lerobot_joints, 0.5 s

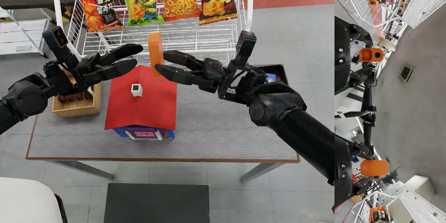R joints -47 -59 70 -88 -97 -5 61, 479 -108 335, 20 93 29, 86 -3 -50, 62. L joints -53 37 -69 -85 91 4 -47, 489 -66 353, 9 -97 22, -87 3 50, 77. Camera 135 -192 839, 37 11 -92, 0 -99 -12
{"right_j1.pos": -47.3, "right_j2.pos": -58.5, "right_j3.pos": 70.1, "right_j4.pos": -87.9, "right_j5.pos": -97.3, "right_j6.pos": -5.2, "right_j7.pos": 60.9, "right_grip.pos": 67, "left_j1.pos": -53.2, "left_j2.pos": 37.1, "left_j3.pos": -69.4, "left_j4.pos": -85.0, "left_j5.pos": 91.0, "left_j6.pos": 3.7, "left_j7.pos": -47.1, "left_grip.pos": 83}

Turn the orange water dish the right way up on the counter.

{"right_j1.pos": -47.3, "right_j2.pos": -58.5, "right_j3.pos": 70.1, "right_j4.pos": -87.9, "right_j5.pos": -97.3, "right_j6.pos": -5.3, "right_j7.pos": 61.0, "right_grip.pos": 23, "left_j1.pos": -53.7, "left_j2.pos": 33.9, "left_j3.pos": -69.7, "left_j4.pos": -84.2, "left_j5.pos": 90.4, "left_j6.pos": 3.7, "left_j7.pos": -44.8, "left_grip.pos": 84}
